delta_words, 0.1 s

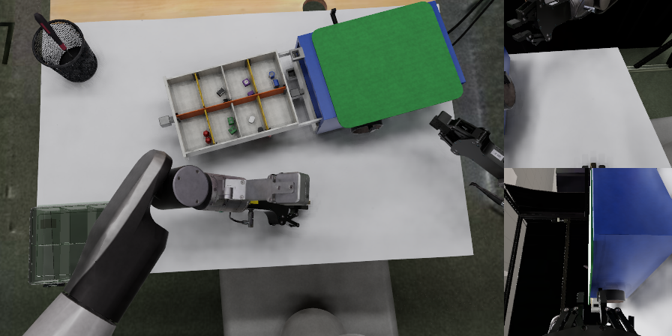R 322 715 204, -77 1 63, 1 100 0, 19. L 86 785 77, 77 64 -2, -2 0 -100, 13. Camera 816, 0 98 17, 100 0 0

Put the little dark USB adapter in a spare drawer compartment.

R right 0 open 1 L left 10 up 52 away 5 tipaway 2 ccw 6 tipright 3 close 13
